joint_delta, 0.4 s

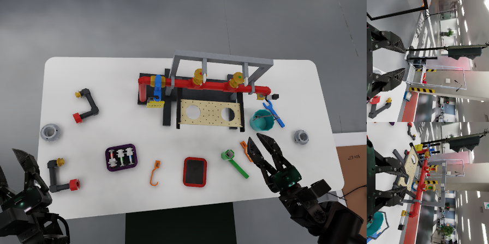R joints 22 -59 24 -135 -36 -3 -26, 409 -145 213, 91 38 -17, 39 -92 0, 26. L joints 50 46 21 -125 51 -9 43, 393 536 213, 84 51 -17, 52 -85 -1, 42. Camera 306 191 850, 24 -17 -95, -7 -98 16

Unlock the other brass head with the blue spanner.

R500500500500500500500501 L518529431453437476427501
